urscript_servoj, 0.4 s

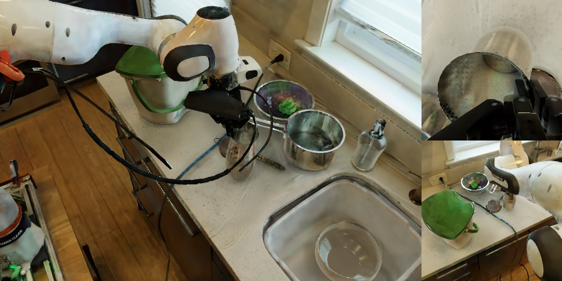R joints -8 10 -4 -102 -6 120 -43, 626 -158 167, 8 -13 -99, -54 83 -15, 6. Camera 236 -734 907, 33 58 -74, 87 -50 -1
servoj([-0.1480, 0.1789, -0.0720, -1.7776, -0.1032, 2.0964, -0.7555])
rq_move(237)

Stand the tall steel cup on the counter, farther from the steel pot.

servoj([-0.1405, -0.0630, -0.0713, -2.0839, -0.1286, 2.1701, -0.7328])
rq_move(255)
